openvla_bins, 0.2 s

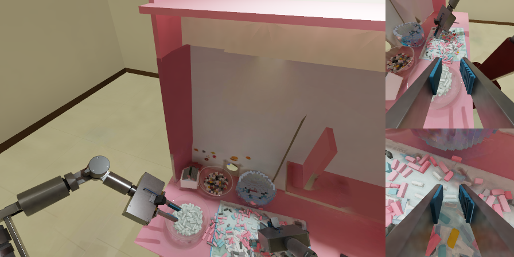R 308 406 769, -7 17 98, 99 -9 9, 24. L -61 299 645, 81 54 23, -22 64 -73, 29. Base. Camera 840, -1 -75 -66

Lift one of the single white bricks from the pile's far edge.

128 130 130 128 128 128 85 128 128 128 128 128 128 93 128 128 128
